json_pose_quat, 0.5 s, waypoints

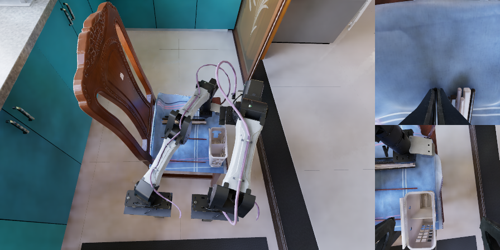R 282 -201 311, 46 -1 -89, -3 -100 0, 90. L 463 -105 33, 0 -10 -100, -100 1 0, 3. Camera -140 -36 970, 50 3 -87, 6 -100 0
{"right": {"position": [0.282, -0.201, 0.311], "rotation": [0.002, 0.971, -0.013, 0.239], "gripper": 0.090}, "left": {"position": [0.463, -0.105, 0.033], "rotation": [0.033, 0.701, -0.711, 0.036], "gripper": 0.003}}

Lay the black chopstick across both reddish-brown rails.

{"left": {"position": [0.460, -0.106, 0.033], "rotation": [0.037, 0.697, -0.715, 0.024], "gripper": 0.000}}
